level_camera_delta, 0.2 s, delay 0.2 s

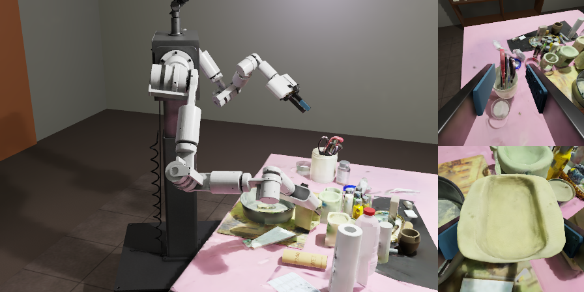R 319 820 1600, 49 67 55, 74 1 -67, 80. L 372 586 2075, 66 59 -47, -58 0 -82, 36. Base. Camera 905, 0 34 94, 100 0 0

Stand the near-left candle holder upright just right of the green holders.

R500506499500500500459 L500500500500500500501
